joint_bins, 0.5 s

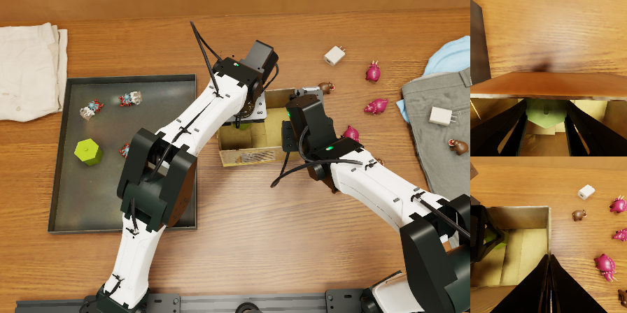R joints 25 95 51 -8 15 17, 386 -118 90, 66 2 -75, 4 -100 1, 4. L joints -31 132 110 -58 -6 -34, 428 11 50, 20 -1 -98, 6 -100 2, 47. Camera 17 29 898, 34 0 -94, -2 -100 -1

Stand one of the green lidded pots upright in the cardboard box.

128 128 128 128 128 128 0 128 129 129 127 128 128 89
